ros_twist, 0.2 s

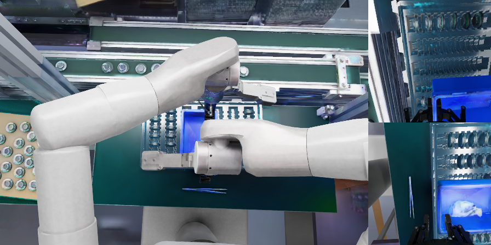R 264 8 130, 4 6 -100, 100 1 4, 28. L 417 -7 105, -6 0 -100, -100 0 6, 6. Camera 183 53 961, 23 1 -97, 3 -100 0

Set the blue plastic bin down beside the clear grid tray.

right_twist: {linear: {x: 0.010, y: -0.188, z: 0.071}, angular: {x: 0.22, y: 0.02, z: -0.12}}
right_gripper: {position: 0.030}
left_twist: {linear: {x: -0.015, y: 0.216, z: 0.003}, angular: {x: 0.00, y: 0.00, z: 0.00}}
left_gripper: {position: 0.000}
